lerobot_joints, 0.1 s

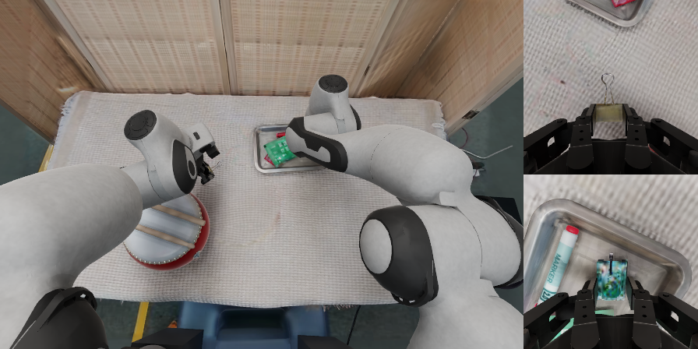R joints -7 47 15 -92 -16 137 29, 685 -169 29, 0 0 -100, -85 -53 0, 32. L joints -19 14 10 -134 -32 155 30, 543 155 115, 14 -21 -97, -83 -56 0, 30. Camera 219 -14 889, 38 1 -92, 5 -100 2
{"right_j1.pos": -6.5, "right_j2.pos": 47.1, "right_j3.pos": 15.0, "right_j4.pos": -92.0, "right_j5.pos": -16.0, "right_j6.pos": 136.9, "right_j7.pos": 28.8, "right_grip.pos": 37, "left_j1.pos": -18.9, "left_j2.pos": 14.4, "left_j3.pos": 9.6, "left_j4.pos": -133.8, "left_j5.pos": -31.9, "left_j6.pos": 155.1, "left_j7.pos": 29.8, "left_grip.pos": 35}

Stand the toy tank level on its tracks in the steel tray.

{"right_j1.pos": -6.2, "right_j2.pos": 47.0, "right_j3.pos": 14.9, "right_j4.pos": -91.1, "right_j5.pos": -15.6, "right_j6.pos": 136.1, "right_j7.pos": 30.1, "right_grip.pos": 0, "left_j1.pos": -18.9, "left_j2.pos": 14.4, "left_j3.pos": 9.6, "left_j4.pos": -133.8, "left_j5.pos": -31.9, "left_j6.pos": 155.1, "left_j7.pos": 29.8, "left_grip.pos": 0}
